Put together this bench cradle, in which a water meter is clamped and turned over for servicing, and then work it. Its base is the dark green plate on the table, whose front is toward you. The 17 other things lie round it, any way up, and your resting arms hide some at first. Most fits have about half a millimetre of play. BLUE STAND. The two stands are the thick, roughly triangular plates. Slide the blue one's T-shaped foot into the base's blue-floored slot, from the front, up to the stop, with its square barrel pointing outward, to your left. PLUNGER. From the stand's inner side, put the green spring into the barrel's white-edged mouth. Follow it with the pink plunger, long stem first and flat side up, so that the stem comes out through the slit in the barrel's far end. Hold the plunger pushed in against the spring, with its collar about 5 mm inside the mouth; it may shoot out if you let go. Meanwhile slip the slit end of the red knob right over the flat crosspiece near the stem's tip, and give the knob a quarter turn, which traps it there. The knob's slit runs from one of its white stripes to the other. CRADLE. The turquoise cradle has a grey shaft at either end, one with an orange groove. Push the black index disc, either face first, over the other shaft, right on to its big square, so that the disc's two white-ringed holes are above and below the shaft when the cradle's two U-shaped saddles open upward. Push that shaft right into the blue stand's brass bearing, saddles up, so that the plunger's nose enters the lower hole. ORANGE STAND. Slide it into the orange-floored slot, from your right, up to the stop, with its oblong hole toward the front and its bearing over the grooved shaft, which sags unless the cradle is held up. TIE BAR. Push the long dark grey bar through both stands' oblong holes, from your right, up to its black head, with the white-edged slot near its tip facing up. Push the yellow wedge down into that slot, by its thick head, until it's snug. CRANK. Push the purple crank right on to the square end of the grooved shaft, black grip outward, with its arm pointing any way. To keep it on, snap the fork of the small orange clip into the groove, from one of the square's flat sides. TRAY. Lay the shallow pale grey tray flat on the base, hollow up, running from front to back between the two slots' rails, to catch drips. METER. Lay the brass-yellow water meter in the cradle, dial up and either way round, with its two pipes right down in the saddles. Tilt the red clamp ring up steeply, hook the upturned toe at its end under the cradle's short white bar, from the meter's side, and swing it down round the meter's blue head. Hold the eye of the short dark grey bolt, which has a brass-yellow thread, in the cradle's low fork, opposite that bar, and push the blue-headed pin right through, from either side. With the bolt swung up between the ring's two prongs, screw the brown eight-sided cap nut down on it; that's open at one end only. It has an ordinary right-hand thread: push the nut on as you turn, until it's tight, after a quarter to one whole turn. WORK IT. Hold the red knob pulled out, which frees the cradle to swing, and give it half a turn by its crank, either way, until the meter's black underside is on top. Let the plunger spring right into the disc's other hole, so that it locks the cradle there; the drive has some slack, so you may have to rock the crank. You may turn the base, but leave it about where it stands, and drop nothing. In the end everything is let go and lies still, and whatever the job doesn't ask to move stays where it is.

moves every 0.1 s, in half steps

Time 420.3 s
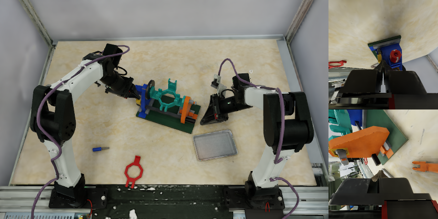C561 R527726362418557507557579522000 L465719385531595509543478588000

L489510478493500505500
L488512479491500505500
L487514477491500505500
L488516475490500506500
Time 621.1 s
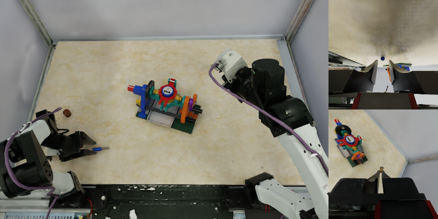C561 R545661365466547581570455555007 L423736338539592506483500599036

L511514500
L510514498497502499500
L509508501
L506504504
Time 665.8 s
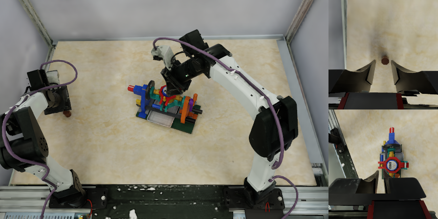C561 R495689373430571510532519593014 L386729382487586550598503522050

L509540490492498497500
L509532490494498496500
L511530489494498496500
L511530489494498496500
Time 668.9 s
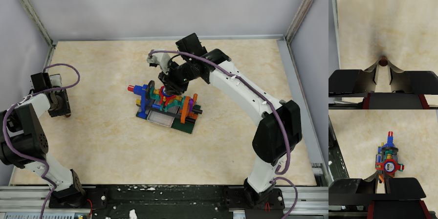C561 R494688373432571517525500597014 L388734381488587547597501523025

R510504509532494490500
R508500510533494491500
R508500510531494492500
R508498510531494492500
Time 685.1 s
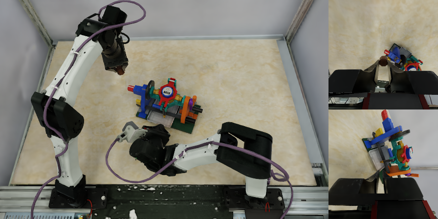C561 R486716354484537591556427539012 L452686399495591542598496521026

R534552504482606591510 L503460503513506495490
R538552509492610589506 L505464502513506495490
R538542515504610588508 L505464502513504495490
R537532522516610590505 L505464502513504495490
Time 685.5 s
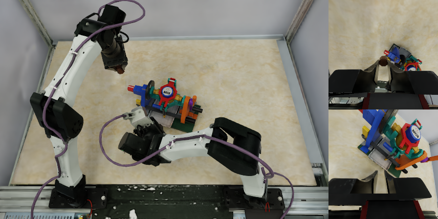C561 R485720356504543590590460516022 L452685399496590543598495520026

R531524531525602587500 L504468500511504496490
R524518540534594581500 L504478499507502497490
R533520541530574555500 L504494499
R543524539525554527500 L503506501
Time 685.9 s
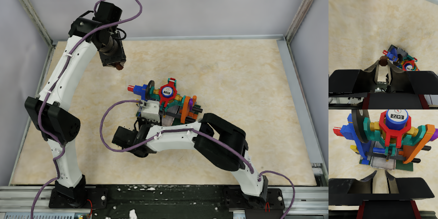C561 R484721361522542588597498477024 L452680399498587548598492519026

R548522524517532504500 L503512501
R542518509511518489500 L502510499
R530512501507508484500 L502510499
R527512498505504481500 L502510499
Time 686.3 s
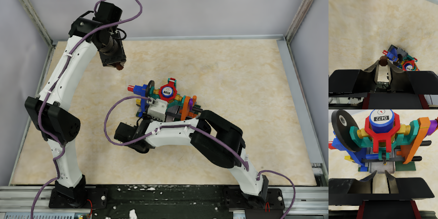C561 R487722364528541587594507467024 L452680399498588548598492519026

R525514497505502479500 L502510499
R525514497505502479500 L503508501
R522512496504502481500 L500510500
R518506495501500485500 L501508502
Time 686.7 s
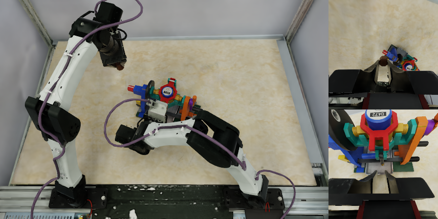C561 R489724364532537587594501465024 L452680399498588548598492518026

R509498496501500491500 L500508500
R501494497 L501506502
R497496499 L500504500
R497500497
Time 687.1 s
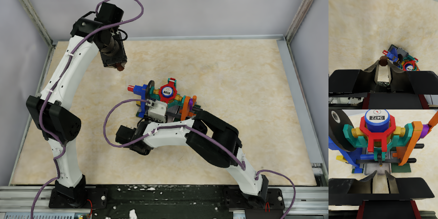C561 R490723364533536587594499465024 L453681399498588547598492518026

R499504496
R499504498
R499504498
R500504500
R500504500
R500504500
hold
hold
R500504500
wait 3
R502504499
R501506504
R500508511498498501500
R499512515
R503514518496498501500
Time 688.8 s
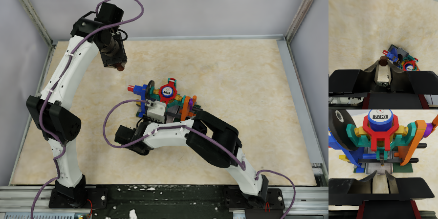C561 R489724365531535588594500467024 L453681399498588547598492518026

R506512515
R508512514
R510512513
R509512512
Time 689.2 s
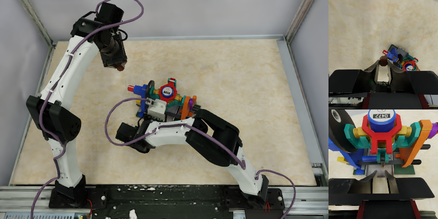C561 R489725367531536588594500467024 L453681399498588547598492518026

R511512513
R512510515
R509508512
R511506511
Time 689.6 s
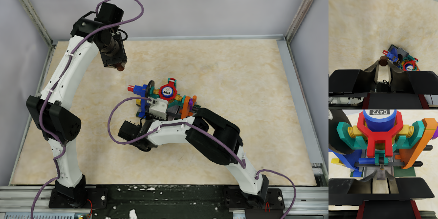C561 R491726369532536588594499467024 L453681399498588547598493518026

R511506511
R512504508
R509500507
R504494505
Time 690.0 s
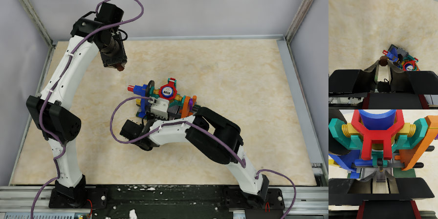C561 R492728370532536588594498467024 L453681399498588547598493518026

R501494502
R503494501
R503494501
R503492501
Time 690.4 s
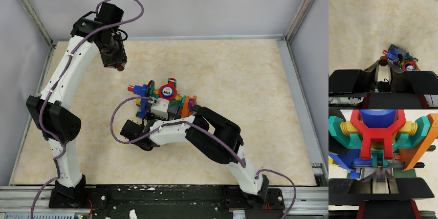C561 R492729370531537588594498467024 L453681399498588547598493518026

R501490502
R499486503
R498488501
R500492500
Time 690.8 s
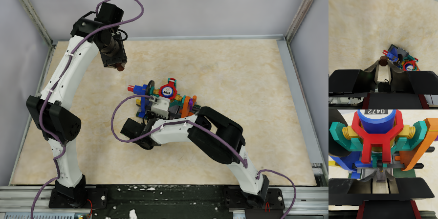C561 R492727370531537588594500467024 L453681399498588547598493518026

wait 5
R501504502501502497500
R501504502
R501504502501502497495
R503504501501502497495
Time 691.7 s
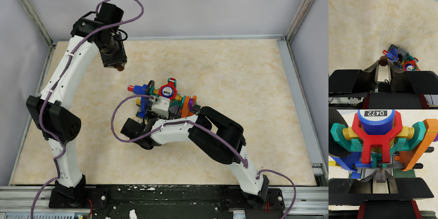C561 R492727370531537588594500467022 L453681399498588547598493518026

R501504502501502497495
R501504502501502497495
R501504502501502497495
R501504502501502497495
